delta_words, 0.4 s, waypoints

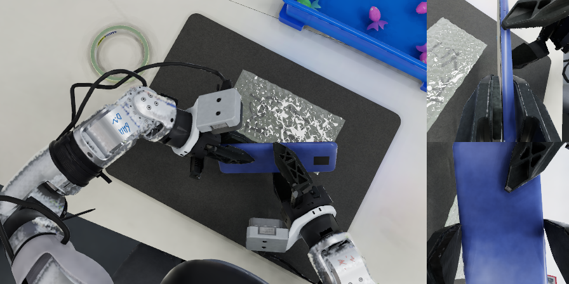R 88 895 137, -43 33 84, -5 -94 35, 75. L 46 889 149, 83 51 -22, -4 -34 -94, 9. Camera 990, 0 98 18, 100 0 0

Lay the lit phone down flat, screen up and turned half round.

R up 1 tipaway 0 open 9 L right 1 down 2 near 3 tipaway 0 close 9
